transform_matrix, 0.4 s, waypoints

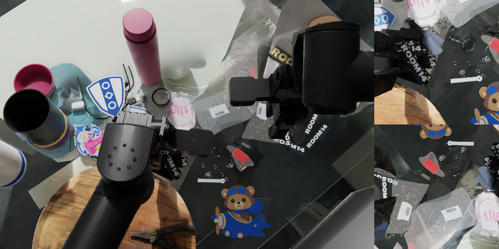R 271 -279 106, 1 5 -100, 80 -60 -2, 32. L 377 -32 61, -2 -6 -100, -70 71 -3, 13. Camera 183 33 976, 22 -17 -96, -61 -79 0
right matrix: 0.599 0.801 0.014 0.271 0.800 -0.598 0.051 -0.279 0.049 -0.020 -0.999 0.106; gripper: 0.032
left matrix: -0.712 -0.702 -0.017 0.377 -0.701 0.711 -0.056 -0.032 0.051 -0.028 -0.998 0.061; gripper: 0.013

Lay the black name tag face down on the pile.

right matrix: 0.610 0.792 -0.005 0.270 0.792 -0.610 -0.001 -0.284 -0.004 -0.003 -1.000 0.100; gripper: 0.033
left matrix: -0.728 -0.686 0.001 0.379 -0.686 0.728 -0.006 -0.031 0.003 -0.005 -1.000 0.052; gripper: 0.000
